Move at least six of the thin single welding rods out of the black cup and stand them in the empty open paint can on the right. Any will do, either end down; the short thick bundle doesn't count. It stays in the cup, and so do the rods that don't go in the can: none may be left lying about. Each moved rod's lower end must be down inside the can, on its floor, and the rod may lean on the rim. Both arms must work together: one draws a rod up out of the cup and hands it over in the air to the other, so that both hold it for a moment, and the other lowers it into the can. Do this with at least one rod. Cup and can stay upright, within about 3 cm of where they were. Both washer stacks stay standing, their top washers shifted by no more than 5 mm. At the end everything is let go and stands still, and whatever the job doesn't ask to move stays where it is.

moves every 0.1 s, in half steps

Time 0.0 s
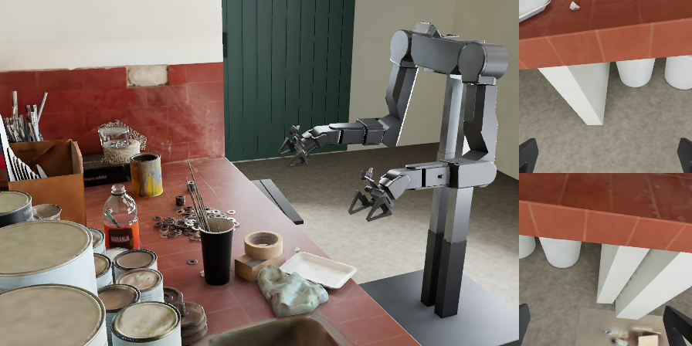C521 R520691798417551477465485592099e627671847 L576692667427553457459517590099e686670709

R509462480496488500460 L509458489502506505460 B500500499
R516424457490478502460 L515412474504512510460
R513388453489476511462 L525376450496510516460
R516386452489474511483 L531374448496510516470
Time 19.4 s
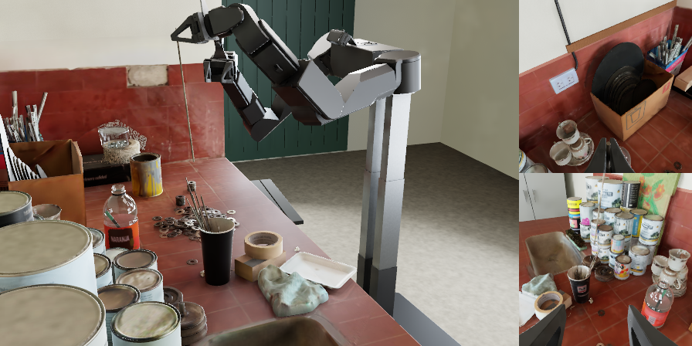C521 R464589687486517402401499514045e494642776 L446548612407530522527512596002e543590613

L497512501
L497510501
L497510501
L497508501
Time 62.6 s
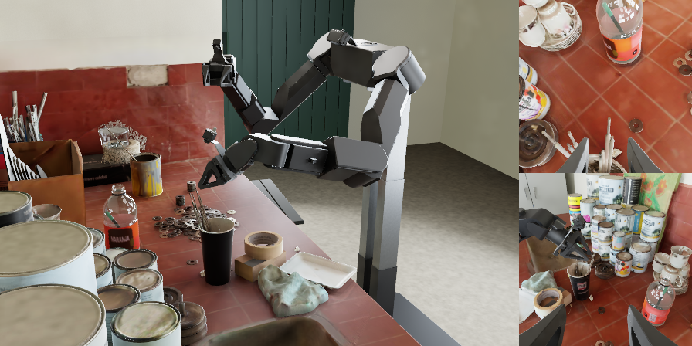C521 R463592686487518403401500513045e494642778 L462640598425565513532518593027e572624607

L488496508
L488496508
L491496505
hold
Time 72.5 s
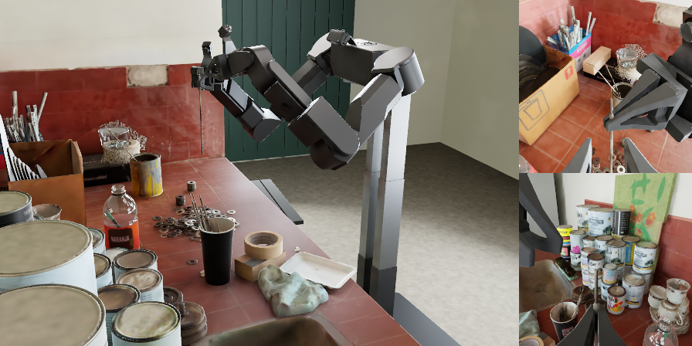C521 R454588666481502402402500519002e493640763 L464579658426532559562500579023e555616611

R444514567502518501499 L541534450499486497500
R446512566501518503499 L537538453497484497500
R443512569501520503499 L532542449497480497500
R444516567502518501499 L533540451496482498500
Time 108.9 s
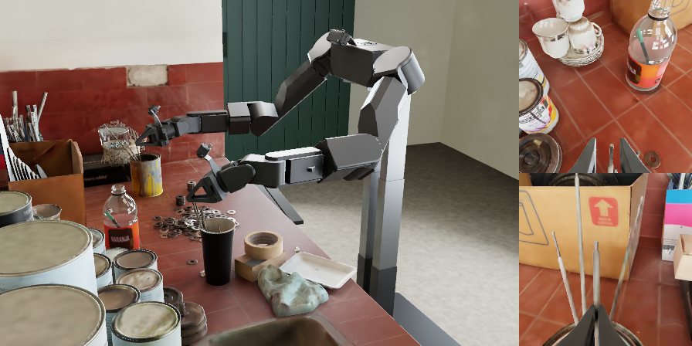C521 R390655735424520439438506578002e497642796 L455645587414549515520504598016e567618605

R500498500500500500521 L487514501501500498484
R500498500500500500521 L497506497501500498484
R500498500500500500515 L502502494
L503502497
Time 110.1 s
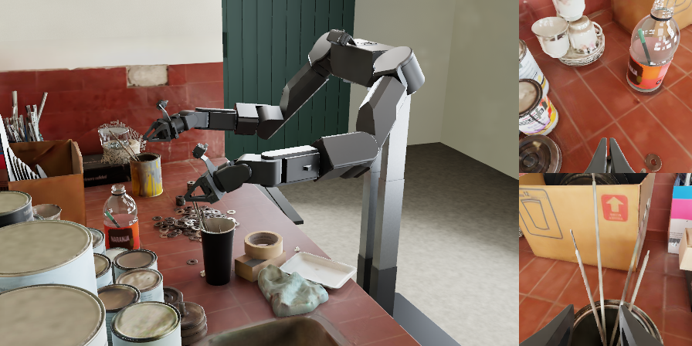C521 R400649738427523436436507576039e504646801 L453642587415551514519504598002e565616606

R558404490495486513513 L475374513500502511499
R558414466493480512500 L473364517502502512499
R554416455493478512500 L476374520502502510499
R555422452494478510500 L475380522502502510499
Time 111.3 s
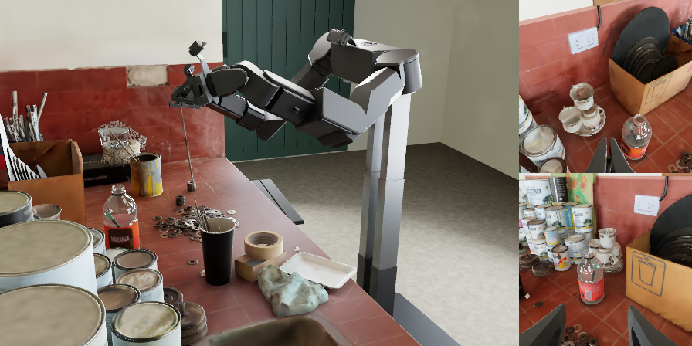C521 R430614711458509410410504543046e502646798 L448580589407533517518502598002e557598604

R504490500 L496492509
R504492500 L498494510
R504490500 L499494508
R504492500 L499494508
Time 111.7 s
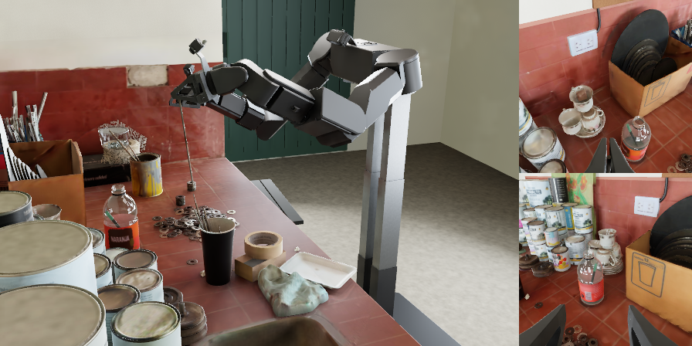C521 R430614711458509410410504543046e502646798 L448579589407532517519503598002e557598604

R504492500 L500496506
R502496501 L500498504
hold
hold
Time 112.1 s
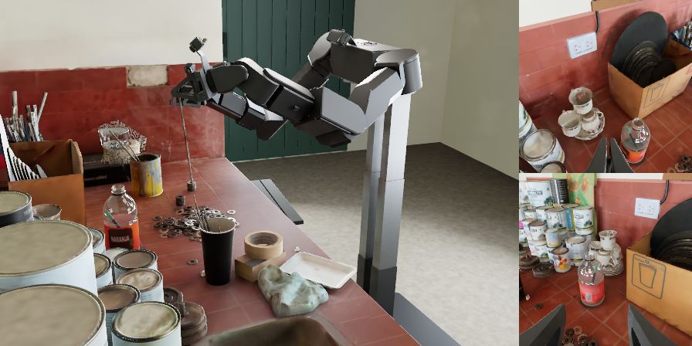C521 R431613711458508410409503542046e502646798 L448578590407532517519503598002e557598605

L500504500
hold
hold
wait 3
R513490486498496499500 L502502527502506501499
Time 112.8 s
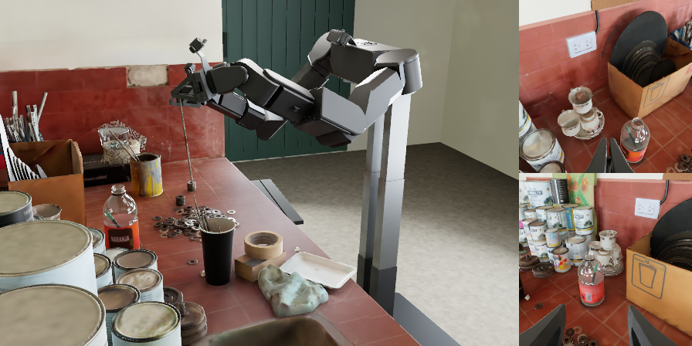C521 R431613711458508410409503542046e502646798 L448579590407532517519503598002e557598605

R528482470497492501500 L506504552504510502499
R537474459497488503500 L505504570500514504499
R540472456497488503500 L508500575498516506499
R536470456497488503500 L510496569498514504499
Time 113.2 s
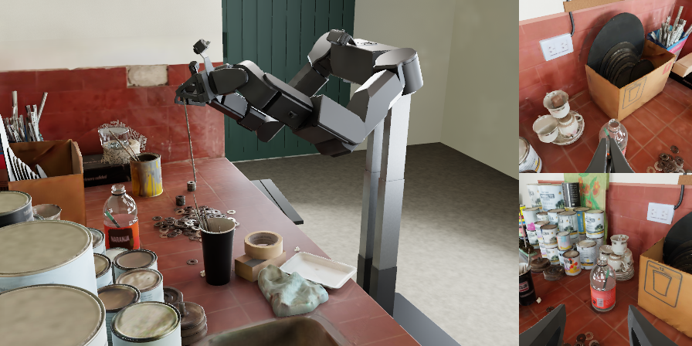C521 R437610705463507407407503537046e502647795 L449580603409530527528500596002e557606606

R538470457497488503500 L511494567500512504499
R538470457498488504500 L508498568500512506499
R539470458497488503500 L509500571500514506499
R537470459497488503500 L510500569500514504499
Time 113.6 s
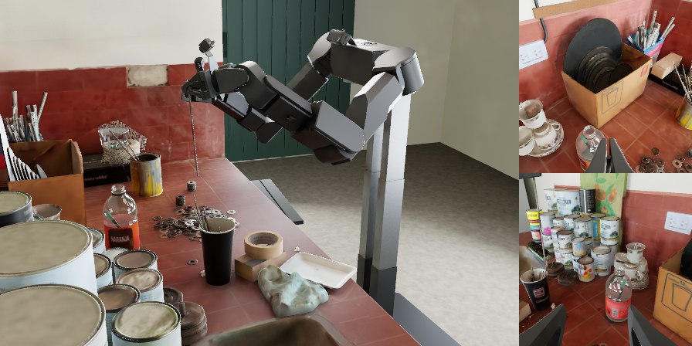C521 R443606698468505405405502532046e501647791 L451581615410527534536500593002e557611608

R539472458497488503500 L509498567500514504499
R537472459497488503500 L508498568500514504499
R539470458497488503500 L508500568500512504499
R539470460499488502500 L510500569500514504499
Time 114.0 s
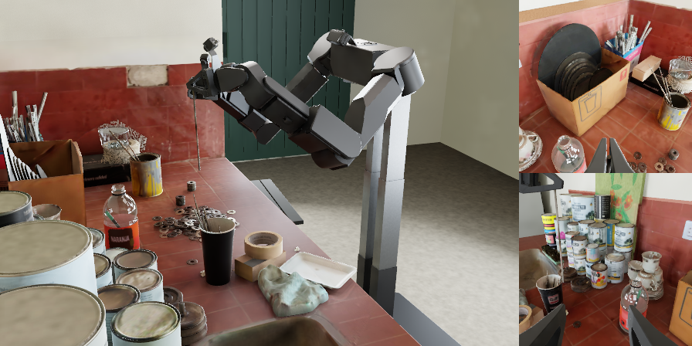C521 R450601690475504403403501525046e499647785 L452581630414524544545499589002e555617612

R539470458498488504500 L512500570500514504499
R539470458497488503500 L511500567498512504499
R539472458497488503500 L511502572498514504499
R536474456497488503500 L509502571500514504499
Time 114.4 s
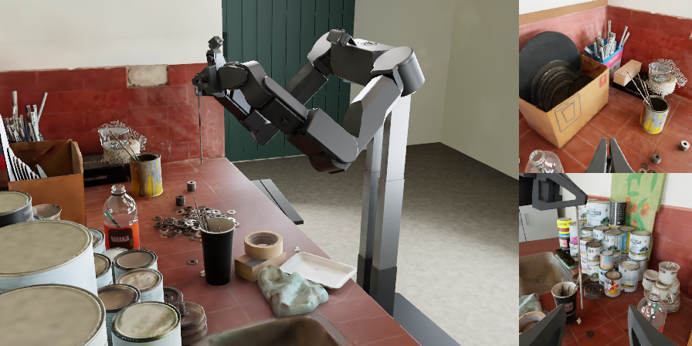C521 R457596683482502402402500518046e498646779 L454581642417521551553500585002e554621615

R530476454497488503500 L508506573501514503499
R522482448499492502500 L508508573499514502499
R511490444 L508506573499514502499
R501498461 L505504545499510502499e487514521
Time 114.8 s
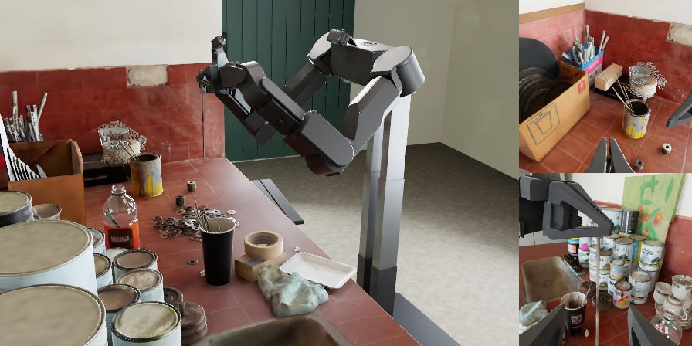C521 R462592674487500401401498513046e496644772 L456582655422519559560500580002e551624619

R494504467 L505504539499508502499e488514519
R486508466 L504502536501506503499
R491506459 L506502537499506502499
R494506463 L505502530
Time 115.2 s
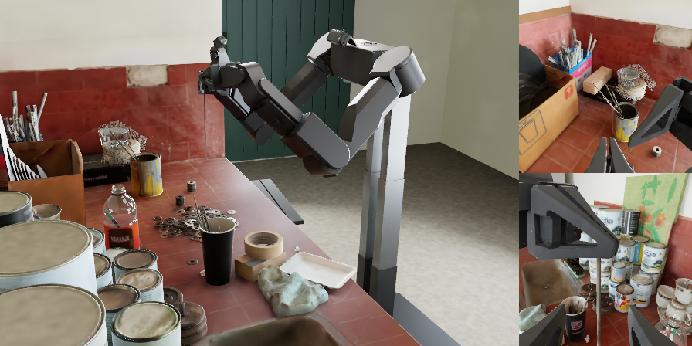C521 R461592668487500401401498513046e495643768 L457582662424517563564499577002e549627622

R491506470 L501502522
R489508474 L501504518
R491506475 L502506516
R493506480 L502506512
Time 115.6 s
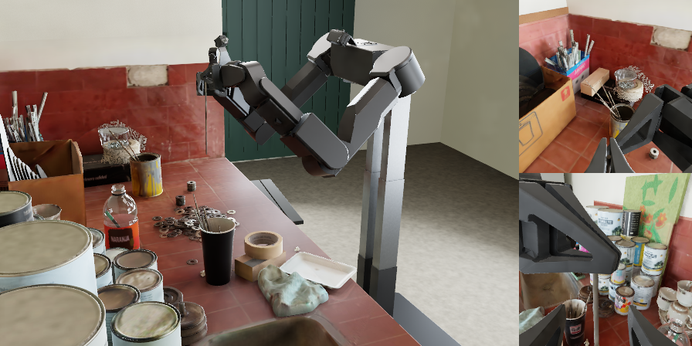C521 R460592664487500401401498513046e494642765 L457582665424517563564499577002e549628623

R494506482 L499506508
R493506482 L498504506
R492506477 L498504506
R495506481 L498504504
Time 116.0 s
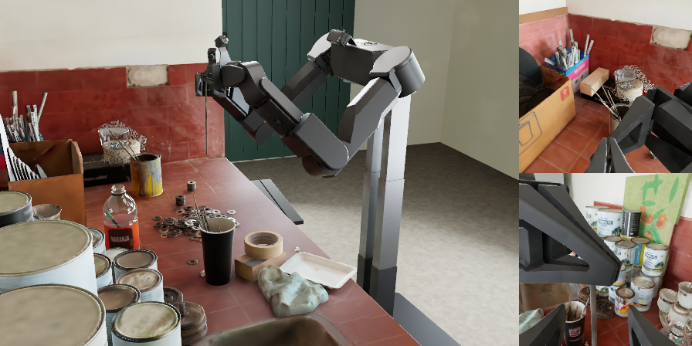C521 R460592662487500401401499513046e494641763 L457583665424518563564500577002e549628623

R497506488503498499460 L498504504
R495508491503500499460
R494506493501500498470
R496506494501500498491
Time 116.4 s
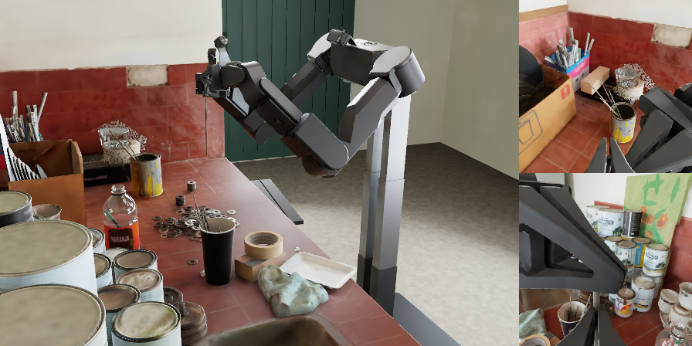C521 R460592661487500401401498513002e494641763 L457583665424518563564500577002e549628623

R493506495
R495504496
R495504496
R495504496
R497504497
R497504497
R497504497
R496504498
R496504498
R496504498
R496504498
R496504498
R496504498
R496504498
R496504498
R496504498
R496502498 L501498503499502502523
R496502498 L501498503499502502523
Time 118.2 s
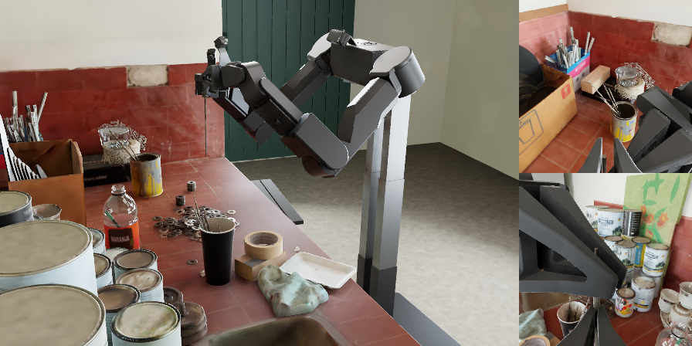C521 R459593661487500401401499513002e494641762 L457583666424519563564501577015e549628623

R496502498 L500498500500500500516
R504498500
R504496500
R504496500
R504496500
R484502522502504501499 L521500481
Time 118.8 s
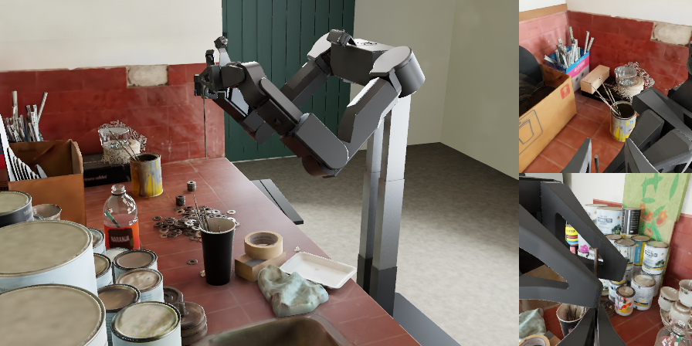C521 R459593661486501401401500514002e494641762 L457583666424519563564501577023e549628623

R464508544502512501499 L540504461
R447510558502518501499 L547514440498492499500
R435514572503520499499 L546524432497486497500
R438516571501520498499 L541532439498482495500
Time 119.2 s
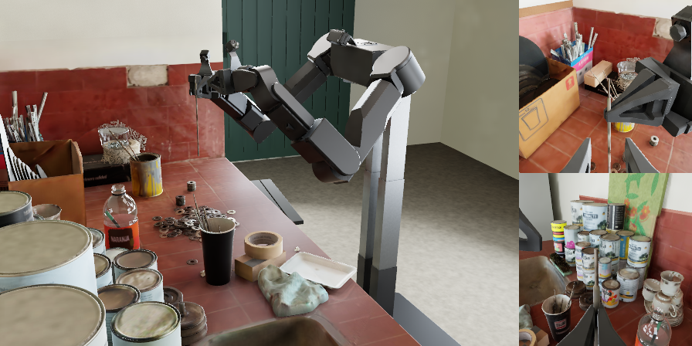C521 R451595669478502402402499522002e493641768 L466586657422519560561499579024e558631619

R443514569500520500499 L536536441498480495500
R445514570500518500499 L532540440496480494500
R444512572500518500499 L531540437497478492500
R442512571503520499499 L531538437497478492500
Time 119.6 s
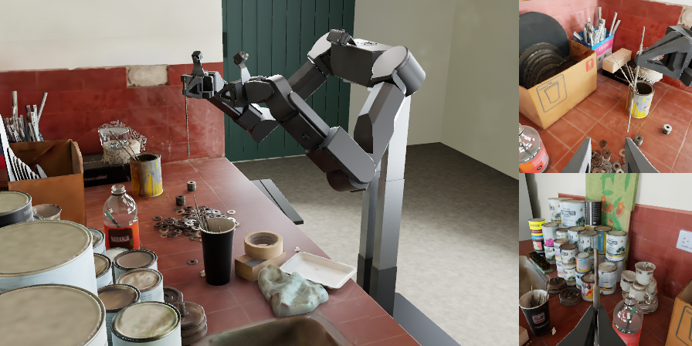C521 R442597679468503405405500532002e494642775 L471593646416524549550497587024e568636616

R440516570503520499499 L532538440496480494500
R440516570503520499499 L530540439496480494500
R438520571503520499499 L531542437497478492500
R438522571502520496499 L531540437497478492500
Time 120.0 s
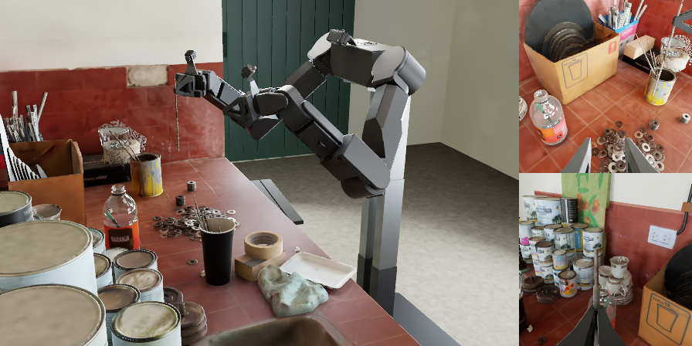C521 R433598689458503409409499542002e494642781 L477601635412529537538496593024e578639614

R435528572502520494499 L532538440496480494500
R437526573503520497499 L531538437496478494500
R436526575503522497499 L533540438497478492500
R438524576503522497499 L532538440497480492500
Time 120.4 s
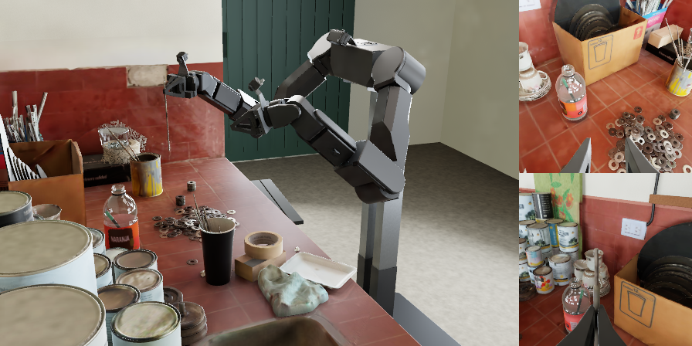C521 R424601698450504414414498550002e494641786 L481608626409533526526496596024e586641614

R439524574502520496499 L533538438496480494500
R438524576502520496499 L533538438497478492500
R435524577504520495499 L533540438495478491500
R438524576503520497499 L532536440496480494500
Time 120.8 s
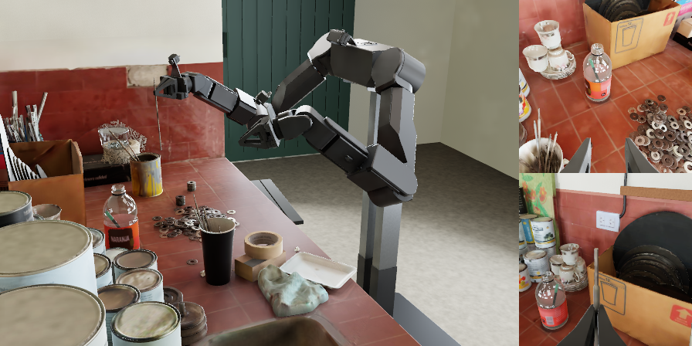C521 R414604708441506419419499559002e494640790 L487616615408537513513497599024e595643614

R438520576503522499499 L534538439497478492500
R440516577502520496499 L533540436498478490500
R440514577502520496499 L534538440497480492500
R456506558501514498499 L522524457496486494500
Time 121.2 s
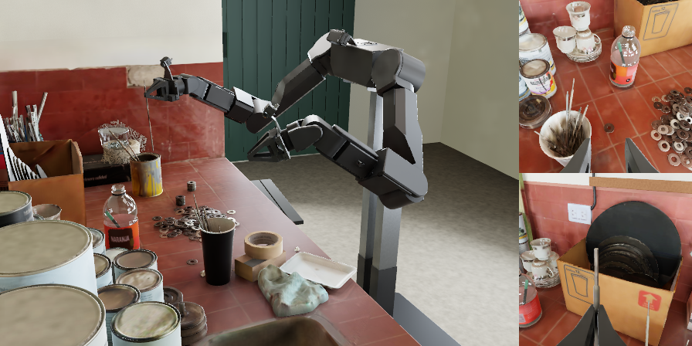C521 R403608720432508427427499568002e494638794 L493623604409542499498498600024e602644614

R463502552500514500499 L521526461498488495500
R460502553500514500499 L520524457498486495500
R459504557501514498499 L525532452499484493500
R469500548500512500499 L515522463498490495500
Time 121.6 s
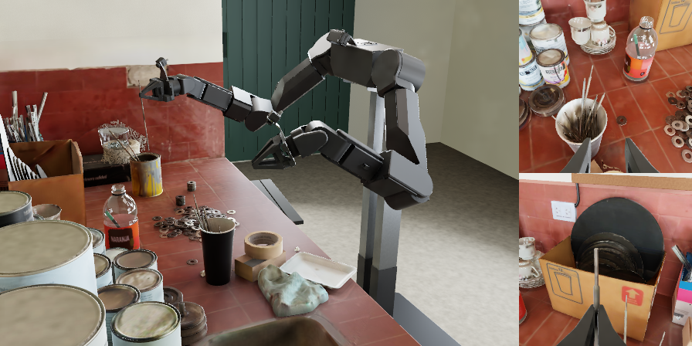C521 R398609725428509431431499573002e493637795 L495627599410543493492499600024e606645615

R476500542500510500499 L513518469500492496500
R477502538500508500499 L514518467500490496500
R473502543502510501499 L517520466499490493500
R473498543503510499499 L515520469499492493500
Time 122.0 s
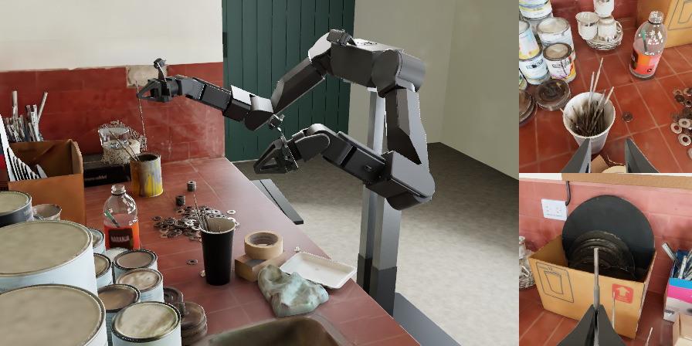C521 R396611728426509434433498575002e493637796 L497629597411545490489499599024e607645615

R477494538500508500499 L515516469498492495500
R480494537500508500499 L515518469500490496500
R480500537500508500499 L514516471500490496500
R480498537500508500499 L512516472500492496500
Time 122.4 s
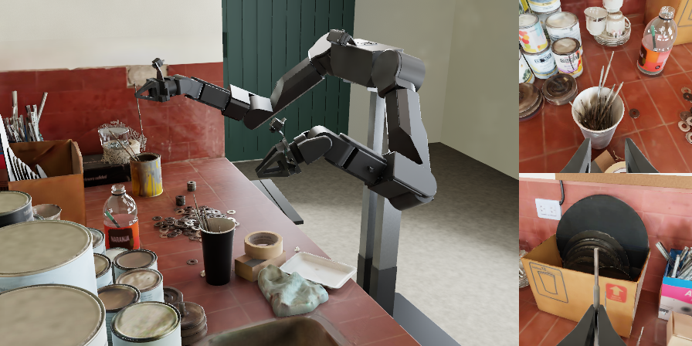C521 R394611730424509435435498576002e492636797 L498630594412546487485500599024e608645615

R483498534500508500499 L509512478499494497500
R488494530500506500499 L509510480
R489494526 L509510484
R489492526 L507508483
R489494526 L507508483
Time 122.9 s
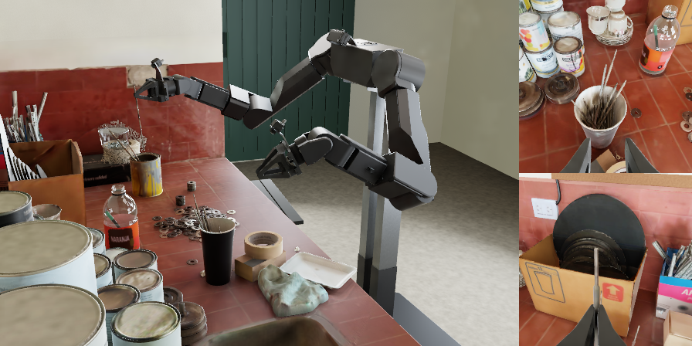C521 R393611731424509436436498577002e492635797 L498631593412546486484500599024e609645615

R491494527 L507508483
R491496520 L507506488
R496496509 L505504493
hold
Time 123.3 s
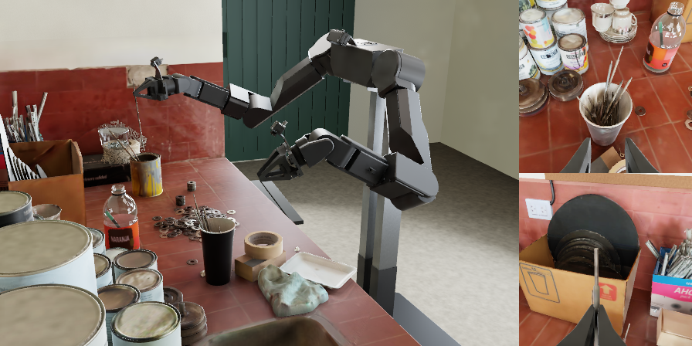C521 R392610734422509438437498578002e492635798 L499632592413546485483500599024e609645615

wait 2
R500526500 L473506497494508498500
R500554500 L447512497491514496500
R500582500504500495499 L430514497491514496500
R501600498506500492499 L427506498492516499500
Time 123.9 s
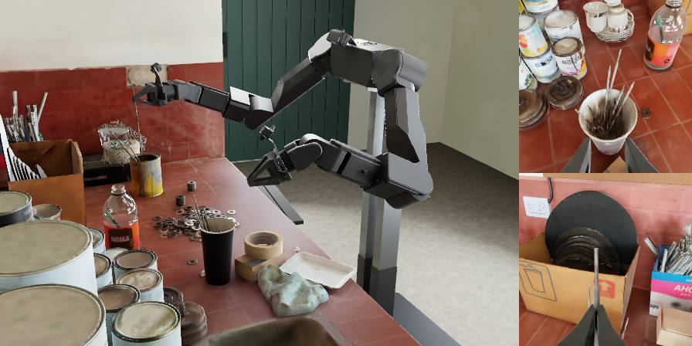C521 R391617735422508438438498578002e494637798 L491635590413548489492508599024e603642612

R499594491506500492499 L428514500493516497500
R502590486508498490499 L427516498491514496500
R502590479511496489499 L426514506493516497500
R502592479512496488499 L423514507494518498500
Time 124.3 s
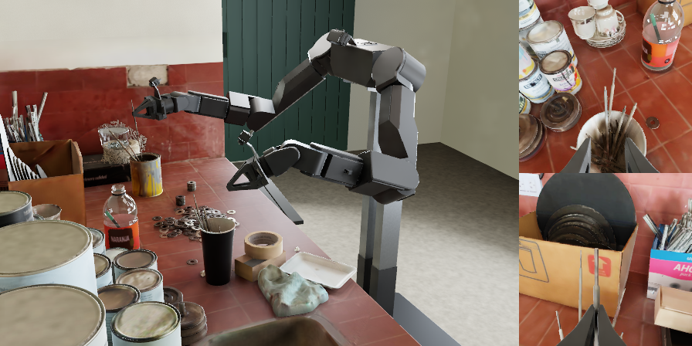C521 R389630736422513439439497579002e495638799 L478638589413549495503516599024e593637609

R504566480507498490499 L450510505499510497500
R506560476506498492499 L458510502499506497500
R506560474508496492499 L453510508496510498500
R506566474508496490499 L448508511498508499500
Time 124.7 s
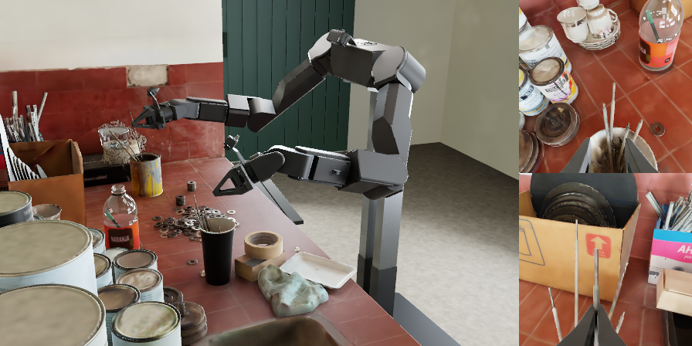C521 R388639736422519441439496579002e495638798 L470641588414551498509519598024e585634608

R507544477505496493499 L465500511
R507536477502496494499 L473506513
R507534479503496497499 L470504514
R507538477504496495499 L468500515
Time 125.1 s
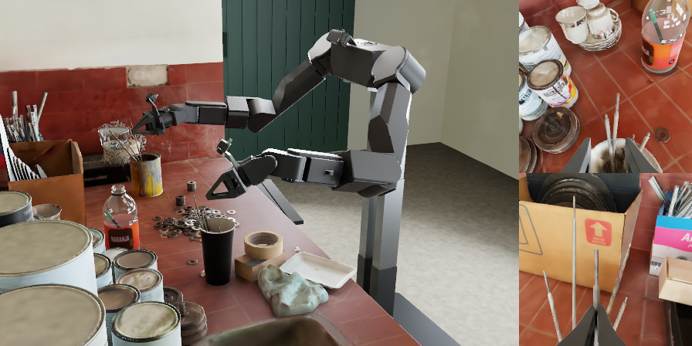C521 R388645736422522441439496579002e495638797 L467643588414551498509519598024e582633608

R508532475504496495499 L470498515
R506526474503496497499 L473498513
R506524476 L475498513
R506524476503496497499 L474498515
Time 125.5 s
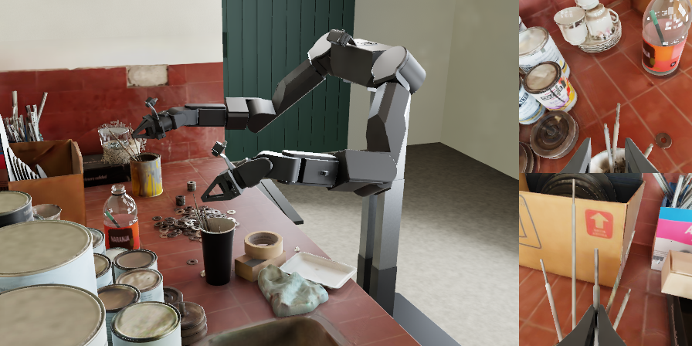C521 R387648735423524441439496579002e494638797 L464645588414551498509519598024e579632609

R507522477504496495499 L474496515
R507516477 L480494516
R507508477 L485490515
R507508477 L487490514
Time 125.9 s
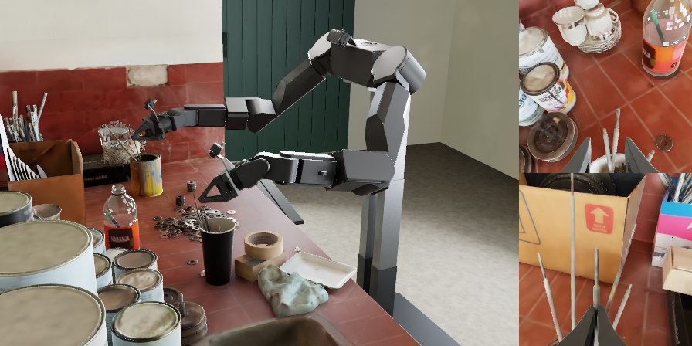C521 R387650735423525442439496579002e494638796 L463646588414551498509518598024e577632609

R509508478 L487490514
R509508478 L487490514
R507506483 L489490511
R503502493 L492494508
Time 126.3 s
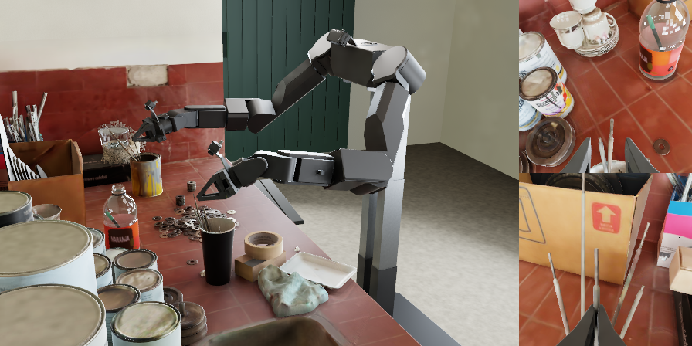C521 R388651733424525440438496578002e494638795 L461644590414551499510518598024e576632609

L497498503
hold
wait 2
L488506502
L475514503
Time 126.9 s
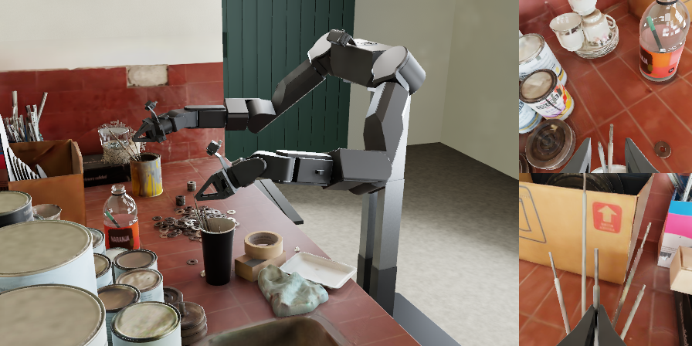C521 R388651733424526440437496578002e494638795 L460645590413550499510519598024e575631609

L471518503
L473518502
R501500498500500500521 L488512497501500498476
R500500500500500500521 L497506497501500498476
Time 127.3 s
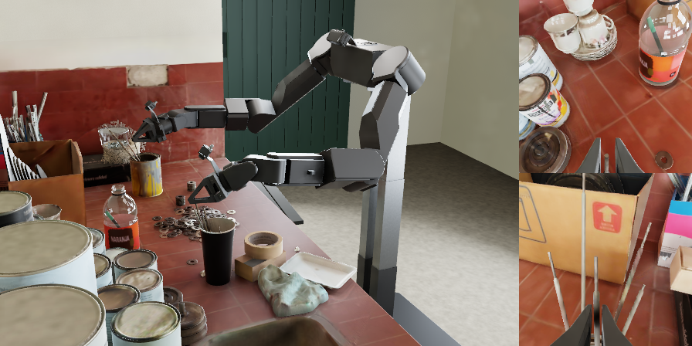C521 R388651733424526440437496578014e494638795 L455648591414550500511518598006e571630610

R501500498499500502515 L502502496500500500490
hold
hold
hold
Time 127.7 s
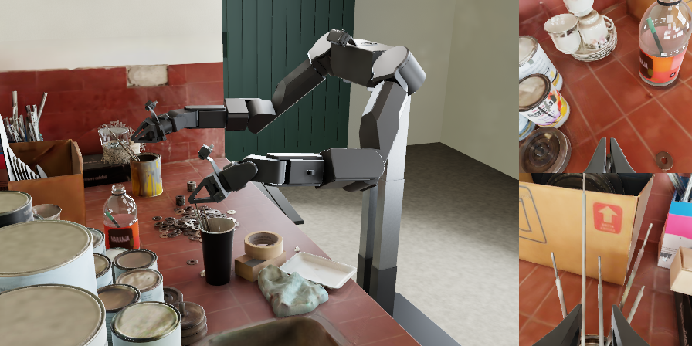C521 R388651732424525440437496578021e495639796 L455648591413550500511518598003e571630610

hold
R520482515 L500490500499500502498
R538462529 L497482501498500504498
R548444540 L494470504497500507498
R522448546498504506500 L496474505498500506498
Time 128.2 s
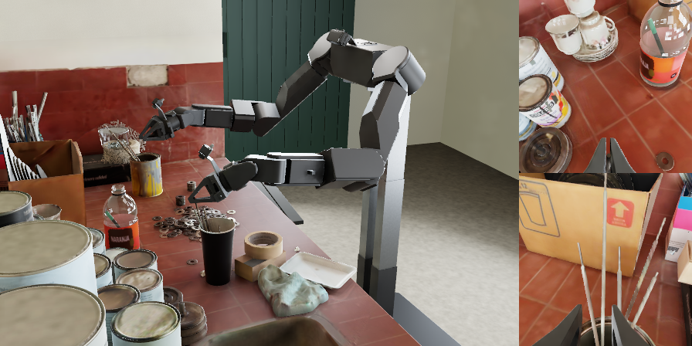C521 R396648734426528439436497577021e499643799 L455647591413549500510519598003e571630610

R534428523494494508525 L489440511
R559416499491484505525 L485406515500500504498
R568408477492480510513 L477366523502502512498
R564408462491478511500 L478358527503504514498
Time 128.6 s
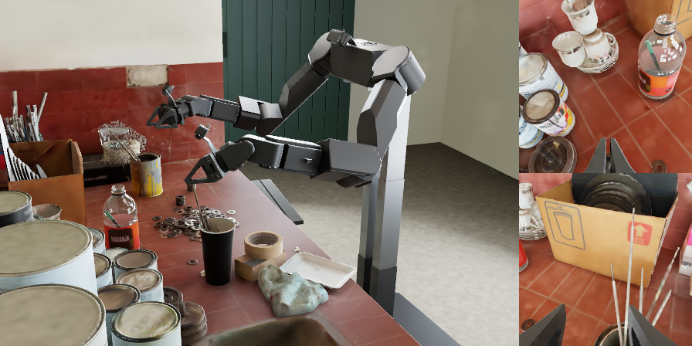C521 R407635730433524430427499569046e502644803 L453632593413550500510518598003e568626610

R565410449489476511500 L480366526503502512498
R566412447490476509500 L484372523503502508498
R567414444488474508500 L492368518507502514498
R568412437487472510500 L499364508509502519498
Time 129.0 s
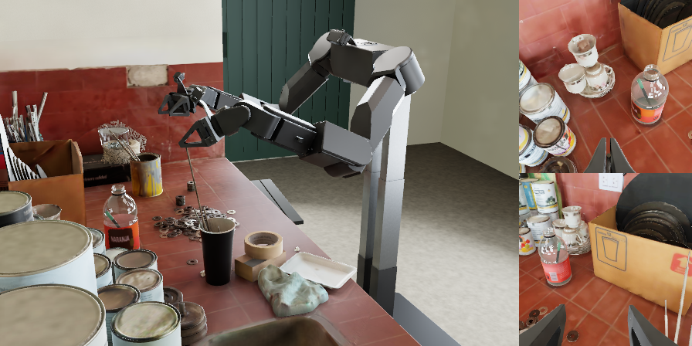C521 R419624721445519419417501556046e502645802 L450612596412547502510514598003e562621609

R565408438489474511500 L512372498511502520498
R566412435490474509500 L514372493513500521498
R545442456493482506500 L511418494507500514498e488488502
R518474484498494506500 L507462499501500507498e492498503
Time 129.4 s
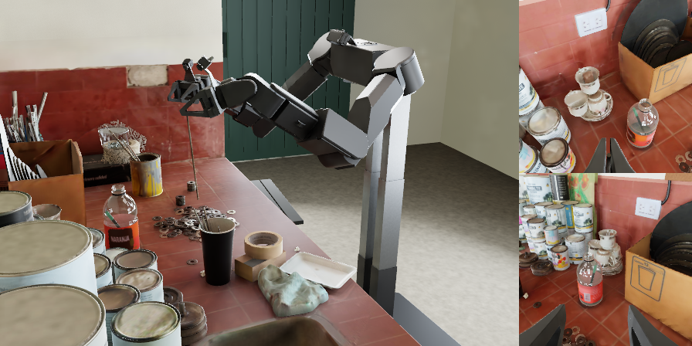C521 R430609709458512410409501542046e499643797 L452590594407536505509508599003e560615608

R503492503 L500490504
R502494505 L501494509
R502492505 L501496507
R502494505 L501496507
R501494503 L500494506
